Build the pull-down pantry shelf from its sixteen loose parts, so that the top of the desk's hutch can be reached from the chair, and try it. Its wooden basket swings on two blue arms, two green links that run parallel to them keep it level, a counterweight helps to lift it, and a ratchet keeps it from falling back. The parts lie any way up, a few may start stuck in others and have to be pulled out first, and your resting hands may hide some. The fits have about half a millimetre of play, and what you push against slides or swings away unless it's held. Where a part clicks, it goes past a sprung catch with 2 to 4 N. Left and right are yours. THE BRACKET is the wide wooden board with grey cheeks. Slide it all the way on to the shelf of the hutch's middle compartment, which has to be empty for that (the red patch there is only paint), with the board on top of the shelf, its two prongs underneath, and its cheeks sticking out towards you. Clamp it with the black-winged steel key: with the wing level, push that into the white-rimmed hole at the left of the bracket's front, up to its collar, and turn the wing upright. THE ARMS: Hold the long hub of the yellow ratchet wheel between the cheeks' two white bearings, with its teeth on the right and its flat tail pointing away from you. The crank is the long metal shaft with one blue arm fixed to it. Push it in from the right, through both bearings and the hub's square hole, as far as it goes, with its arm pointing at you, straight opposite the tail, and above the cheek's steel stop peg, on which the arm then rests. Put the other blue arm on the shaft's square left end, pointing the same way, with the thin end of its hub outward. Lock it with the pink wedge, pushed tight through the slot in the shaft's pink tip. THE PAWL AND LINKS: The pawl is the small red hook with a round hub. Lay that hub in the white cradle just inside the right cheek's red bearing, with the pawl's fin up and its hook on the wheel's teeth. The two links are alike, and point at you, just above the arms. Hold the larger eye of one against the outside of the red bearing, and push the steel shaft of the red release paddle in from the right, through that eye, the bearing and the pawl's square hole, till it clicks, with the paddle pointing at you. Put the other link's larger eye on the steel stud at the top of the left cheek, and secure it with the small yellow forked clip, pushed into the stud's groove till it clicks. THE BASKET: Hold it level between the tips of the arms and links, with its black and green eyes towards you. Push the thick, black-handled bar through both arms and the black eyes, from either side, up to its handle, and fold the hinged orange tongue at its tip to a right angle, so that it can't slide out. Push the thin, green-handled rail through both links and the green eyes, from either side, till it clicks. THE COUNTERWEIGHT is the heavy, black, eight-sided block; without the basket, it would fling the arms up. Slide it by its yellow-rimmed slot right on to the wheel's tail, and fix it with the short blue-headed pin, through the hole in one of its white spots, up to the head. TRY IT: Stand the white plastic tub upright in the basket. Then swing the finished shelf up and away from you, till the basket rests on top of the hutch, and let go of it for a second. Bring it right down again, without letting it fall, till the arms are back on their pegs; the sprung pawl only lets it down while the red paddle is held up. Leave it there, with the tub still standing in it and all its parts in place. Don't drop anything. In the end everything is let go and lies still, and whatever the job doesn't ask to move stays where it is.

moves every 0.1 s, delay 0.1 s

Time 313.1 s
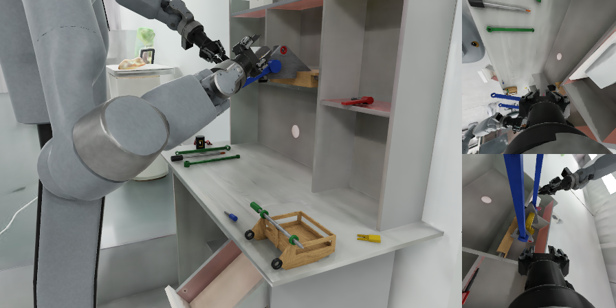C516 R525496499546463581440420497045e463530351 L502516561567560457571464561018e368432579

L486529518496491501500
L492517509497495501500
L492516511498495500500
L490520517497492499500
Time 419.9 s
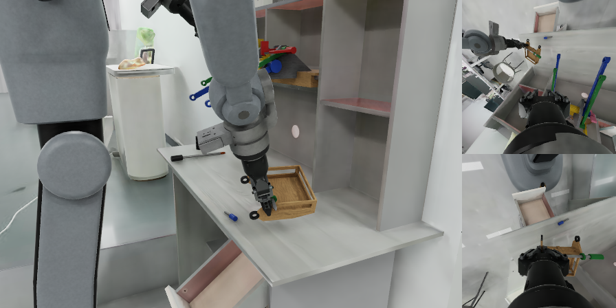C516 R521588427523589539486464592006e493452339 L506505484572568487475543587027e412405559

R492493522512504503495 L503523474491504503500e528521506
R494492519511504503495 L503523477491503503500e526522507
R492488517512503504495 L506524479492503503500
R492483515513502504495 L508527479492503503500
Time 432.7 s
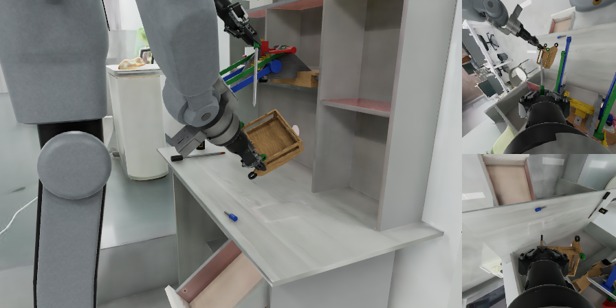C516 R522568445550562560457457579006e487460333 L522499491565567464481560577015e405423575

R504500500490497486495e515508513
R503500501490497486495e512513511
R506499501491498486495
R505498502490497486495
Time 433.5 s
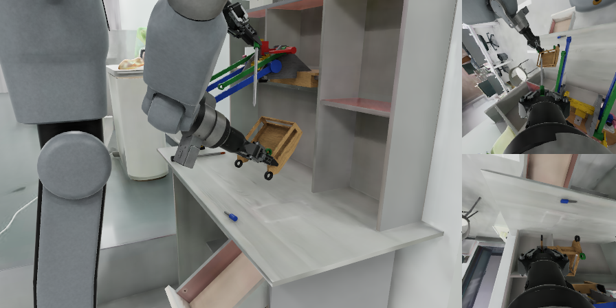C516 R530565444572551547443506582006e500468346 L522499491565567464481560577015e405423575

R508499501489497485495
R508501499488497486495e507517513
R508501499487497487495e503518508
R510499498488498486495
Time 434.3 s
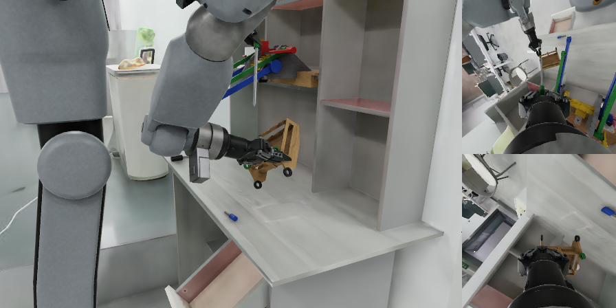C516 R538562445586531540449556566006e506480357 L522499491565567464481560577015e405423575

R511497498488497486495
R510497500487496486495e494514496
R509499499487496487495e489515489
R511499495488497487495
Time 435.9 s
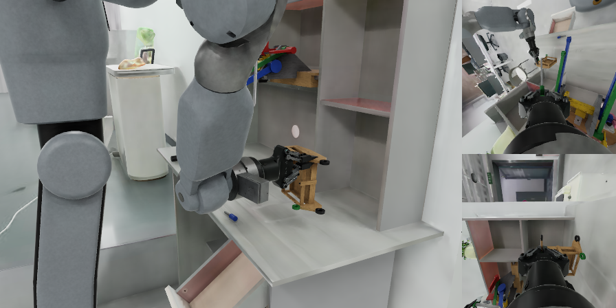C516 R553561444582500557500600500006e504486356 L522499491565567464481560577015e405423575

R499508501e506502511
R500505500e506500511
R500505502
R501505501499499499495
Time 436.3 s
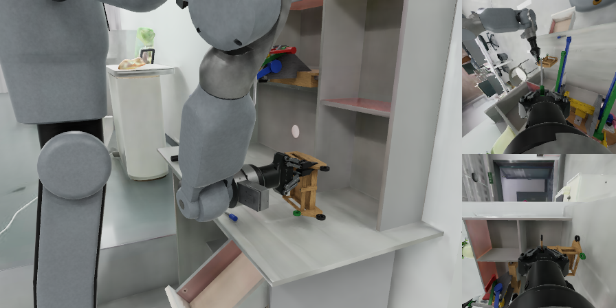C516 R553564444582500557500600500006e505488359 L522499491565567464481560577015e405423575

R500506500
R499504500
R498501500
R499500501
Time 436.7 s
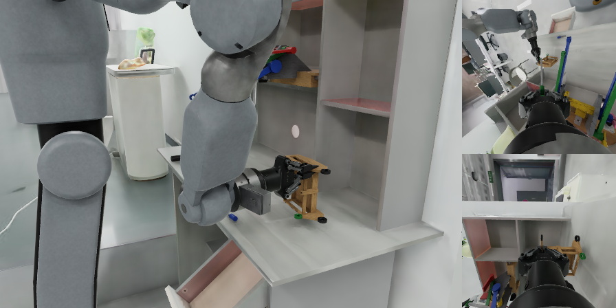C516 R553565444582500557501600499006e505489360 L522499491565567464481560577015e405423575

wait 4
R499502500
R499505500
R499506500
R500506500
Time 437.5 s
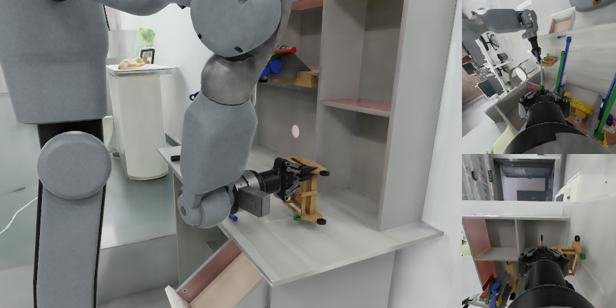C516 R553567444582500558501600499006e505489361 L522499491565567464481560577015e405423575

R501505500
R501505501
R501505501
R501505501
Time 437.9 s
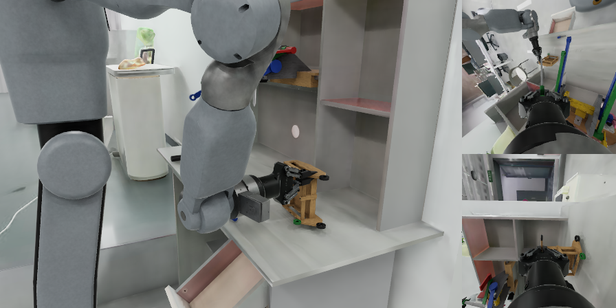C516 R553569444582500558501600499006e505491362 L522499491565567464481560577015e405423575

R501505500
R500505500
R500506500
R501506501
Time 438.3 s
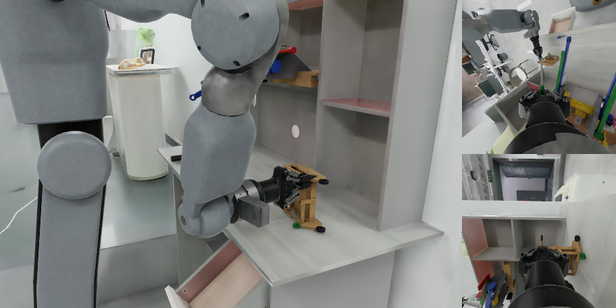C516 R552572444582500558501600499006e505493363 L522499491565567464481560577015e405423575

R501504500
R500500500
R500500500500500500495
hold
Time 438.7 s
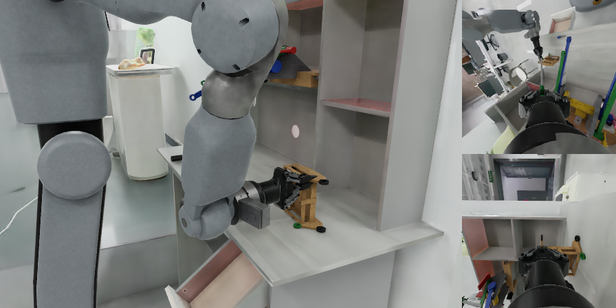C516 R553572444582499558502600500006e505494364 L522499491565567464481560577015e405423575

hold
R500501500500500500514
R500501500500500500510
R500500500500500500507
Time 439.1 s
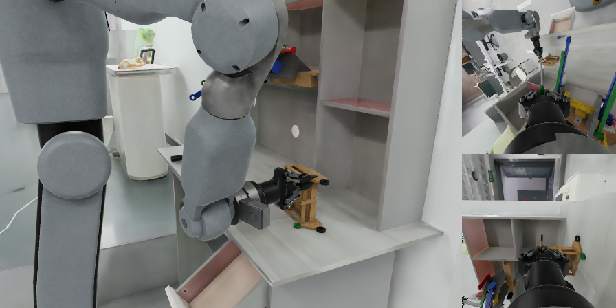C516 R553572444581499558502600500014e505494364 L522499491565567464481560577015e404423575

hold
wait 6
R493500495 L487494505496498502490
R486500490 L474489510493497504490
R482503487 L469486513493497504490
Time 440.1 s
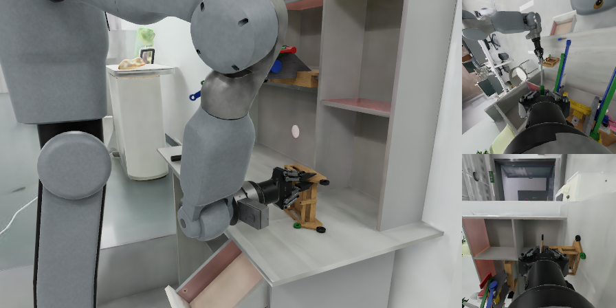C516 R551571443581498558503600501015e504494363 L517496493564567462477564573015e399425577

R488504492 L481493507496498502490
R489503492499500501500 L482495509494498503490
R486501490499500502500 L473496515491496505490
R484502488498501502500 L473493519491495505490
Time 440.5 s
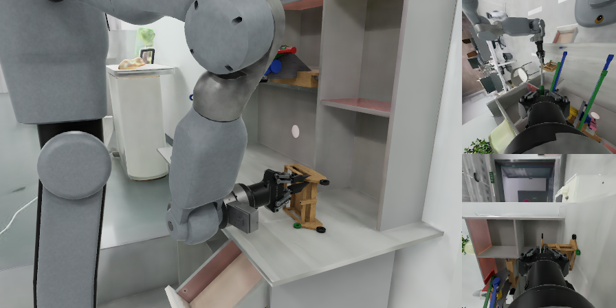C516 R545572439582499558501600500015e503494360 L507493499562566458470569565015e385432581

R489501492496501505540 L474498519490496506490
R494500495495502508540 L477501525489495505490
R497496498495502507528 L481503524490494505490
R498496500494502509510 L484505524490495505490
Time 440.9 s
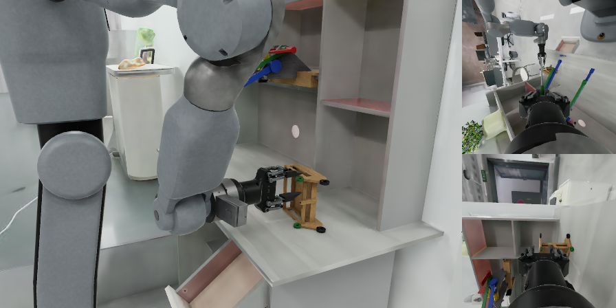C516 R542572437582508556494600494049e502489356 L498493506560565453461575554015e371444583

R500497502493502511500 L486508528490495505490
R502494503494502510500 L490509531490494505490
R500494504494502510500e510471506 L490508530490494504490
R499495504494502510500e512469511 L489510532490493504490
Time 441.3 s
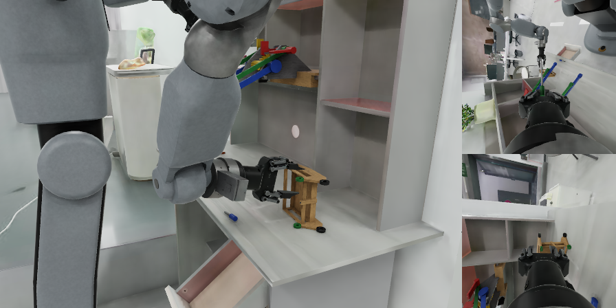C516 R543572437582526551478596485054e503479353 L492497517559562448452578540015e360458583

R497493508494501510500 L489511533490493505490
R497495506494501510500 L487508533490494504490
R496494507494501510500e508469513 L485505534491493503490
R496495505494502510500e510467518 L485504534491493503490
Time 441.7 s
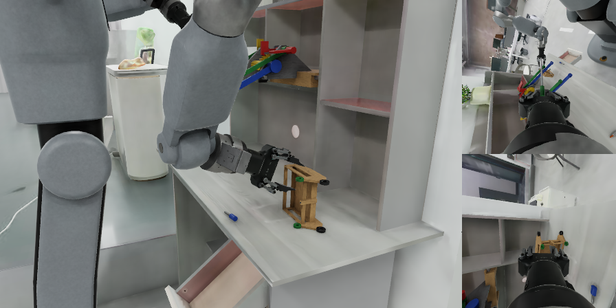C516 R542571439577543546463590477054e507468356 L486501530560559445444579524015e351471580

R497494507496500506500 L492501520495496502490
R497495506496501506500 L492503522496496502490
R495498504494502509500 L486504527494495502490
R495493510495501510500e507465525 L485506535492492503490
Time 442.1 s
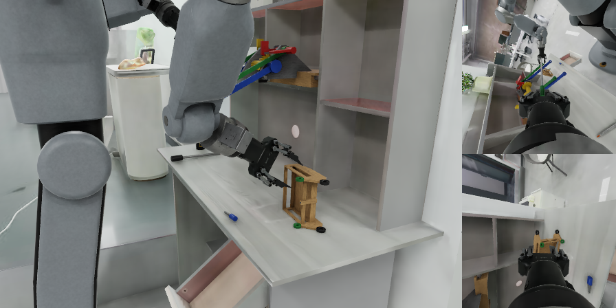C516 R540570441571558539450581471054e509457363 L479502541562556444440579512015e345480575

R498493507497500505500e508471528 L492503522495495502490
R498493508496500505500 L492505522495495501490
R495499505494502510500 L487508527494494502490
R497491512495501509500e500463529 L485512534493492503490
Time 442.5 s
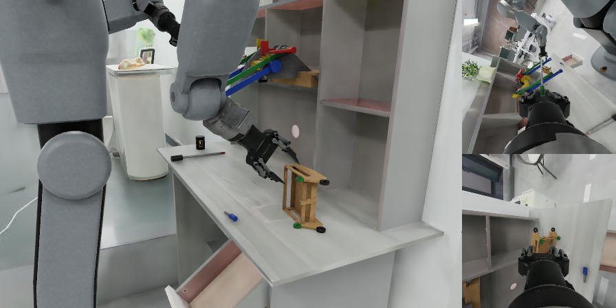C516 R538569443565568534441574467054e511447370 L475504550564553444437578502015e341485572

R500493508497501505500e501469531 L491506520496496501490
R500494508497500505500 L490510519496495501490
R497497504494501510500 L486515523495493502490
R500492510495502510500e492465528 L484520529493492502490
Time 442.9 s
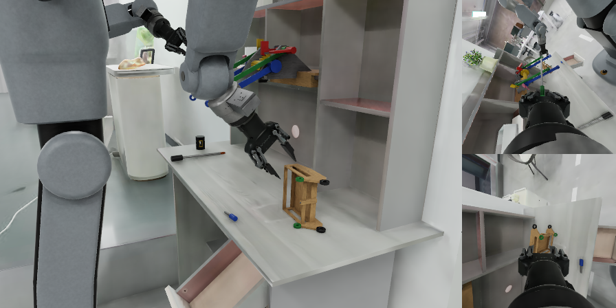C516 R536568446556578528431563464054e511436379 L470508559567551446436576492015e337490568

R504492509498501504500e495473529 L491512517496495501490
R503494506496500504500 L490516515497494502490
R497497503494502510500 L487522516497493502490
R501492510496502510500 L484528519495492502490e484505484
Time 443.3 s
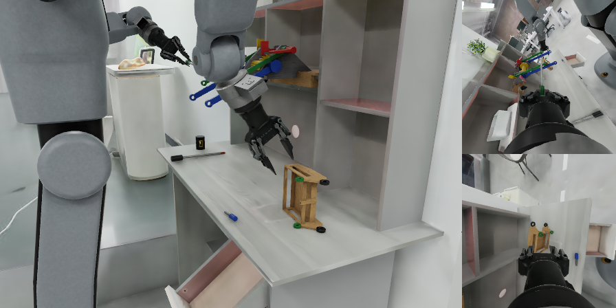C516 R534567448547586522423551462054e508425388 L465515567571549449435574482015e333494563

R503490513495503512500e488474526 L488528512496492501490e485503485
R502490514493503514500e487474532 L491530507497492502490
R512486520493503514500 L499519491498496501490
R515487522494504515500 L506508481
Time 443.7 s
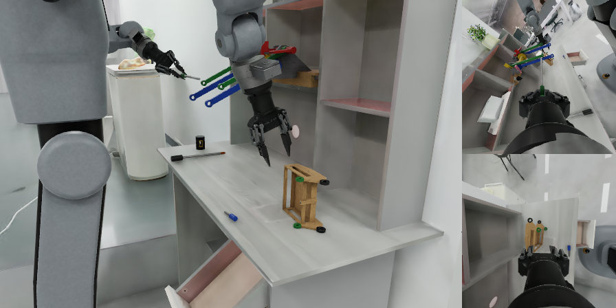C516 R531565453523597509411525461054e504416398 L461527570575549456436571470015e328497556

R521487524496503512500 L505502485
R520490521497502509500 L501501494
R517495516498502507500
R513497512499502505500e507512504
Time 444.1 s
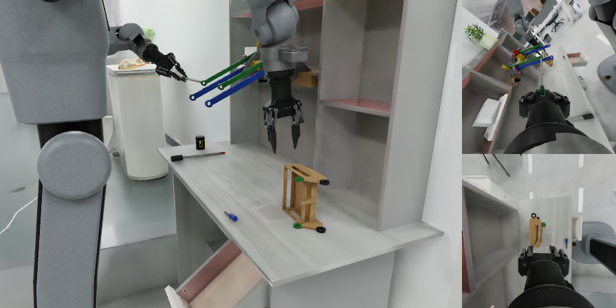C516 R537561461508600504407509463054e504417406 L463527566575548455436571471015e327498555

R509501509499502504500e509514500
R506505507499501503500
R505506505499501502500
R504505505500501502500
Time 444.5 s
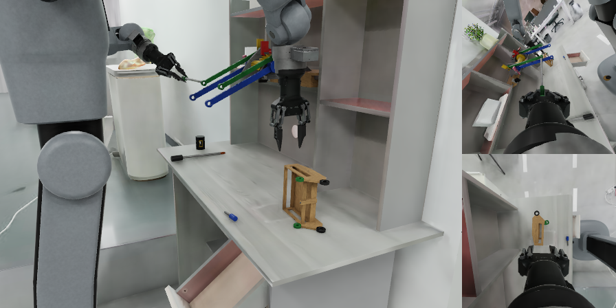C516 R540562464503600502407504465054e506421407 L463527567575548455436571471015e327498555

R504504505500501502500e506511499
R504505504499500502500e507512499 Le502505499
R503505504500501502500 Le502505499
R502503503
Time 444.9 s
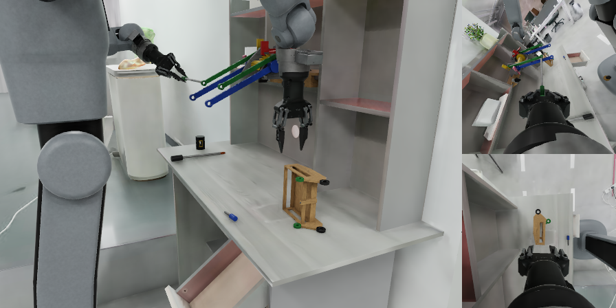C516 R541564465501600501406501465054e508424408 L463527567575548455437571470015e327499555

hold
hold
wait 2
R501509500
R502516500
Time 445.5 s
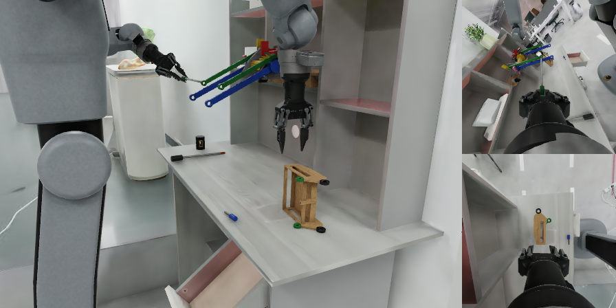C516 R541565466500600502406501466054e508425408 L463527567575548455437571470015e327499555

R501514500
R502511500
R502510499
R501510499e505511496
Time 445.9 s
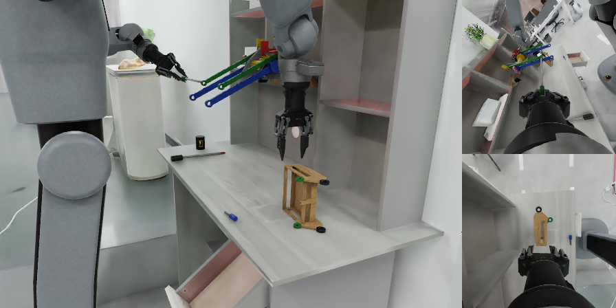C516 R541570466500600502406501466054e510429409 L463527567575548455437571470015e328499555

R501506499e504509495
R500505500
R501505500
R501507500
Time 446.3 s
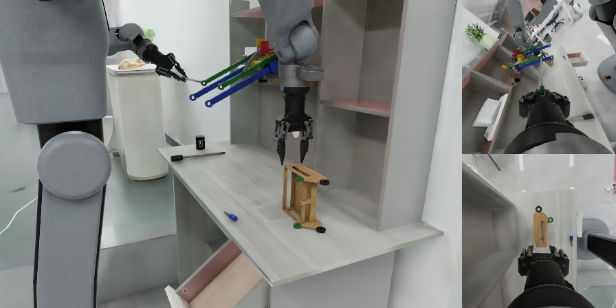C516 R541573466500600501406500466054e511432409 L463527567575548455437571470015e328499555

R501507500
R501505500
R501503501500500500460
R501501501500500500460
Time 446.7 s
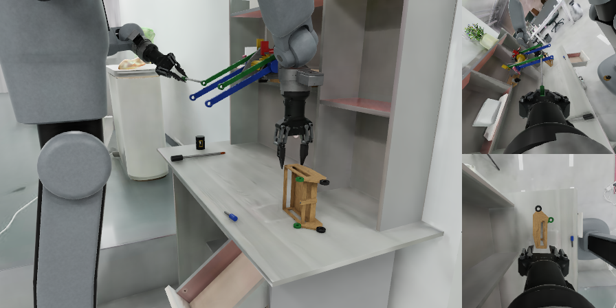C516 R542575466500600501406500466049e512433409 L463527567575548455437571470015e328499555

R500500500500500500460
R500500500500500500460
R500500500500500500460
R500500500500500500460
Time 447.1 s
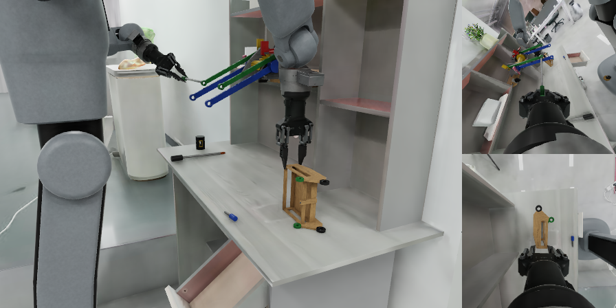C516 R542575466500600501406500466041e511432409 L463527567575548455436571470015e328499555

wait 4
R500487500
R500474500
R502468501
R502469501
R497476504502503504490
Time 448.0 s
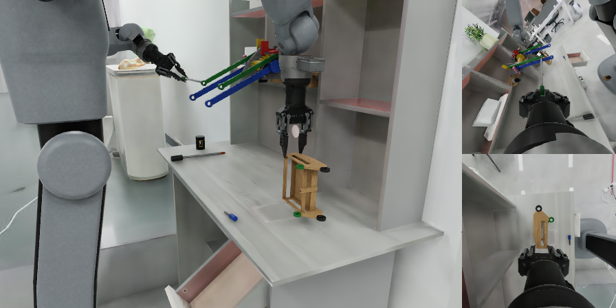C516 R541566466500600501406500466041e510428407 L463527567575548455436571470015e328499555

R495482506504506508490
R494491509506509510490
R493495511507510512490
R490499510506510514490
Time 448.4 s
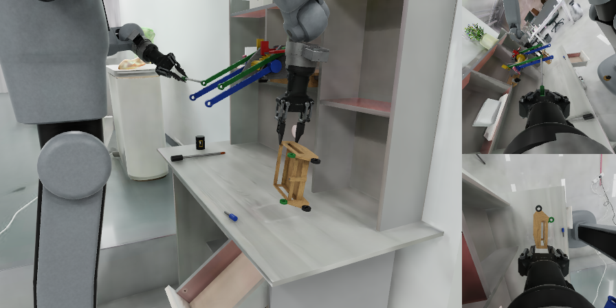C516 R537560469484598509404487477041e510428403 L463527567575548455436571470015e328499555

R491500510506511514490
R491500511507511513490
R491500510507511513490
R490499510506511514490
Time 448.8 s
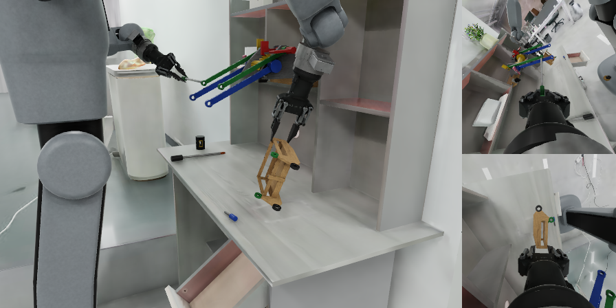C516 R532559473469593520405470488041e513434400 L463527567575548455436571470015e328499555

R490499510506511514490
R491500511507511514490
R490500510507511514490e505516496
R490500509506511514490e504515497
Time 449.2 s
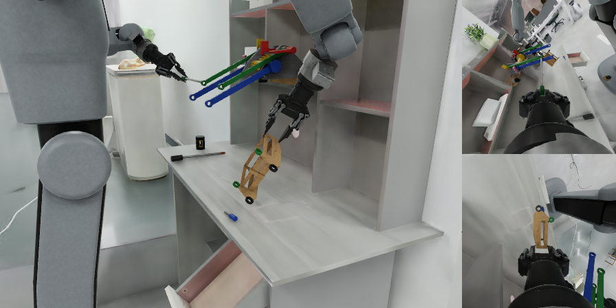C516 R527559478454581535413451499041e515442396 L463527567575548455436571470015e328499555

R490502507505510514490
R490502507506511515490
R489500509506511515490
R489500509506510514490
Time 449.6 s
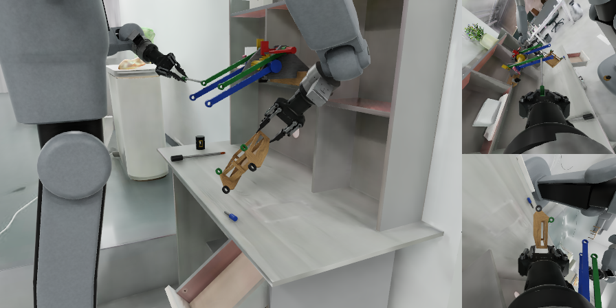C516 R522558482445567550426433507041e517449393 L463527567575548455436571470015e328499555

R489500510506510514490
R489500509506511514490
R488500509507511514490e501517493
R487500509507511515490e501517495
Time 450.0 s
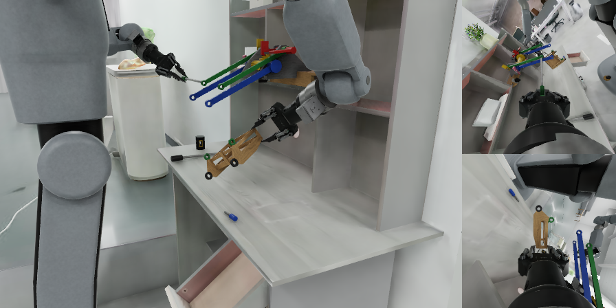C516 R518558487442549565443419510041e517458389 L463527567575548455436571470015e328499555

R486502507505510515490
R486502507505510515490
R486500509506510515490
R486500510507510515490
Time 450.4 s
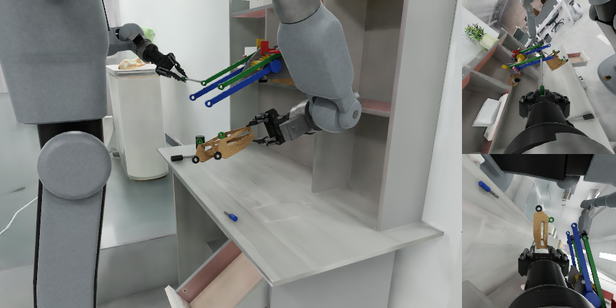C516 R513557491445530577463407510041e517465386 L463527567575548455436571470015e328499555

R486499510507510514490
R486499509507510514490
R487499509506510515490
R491498509505509513490
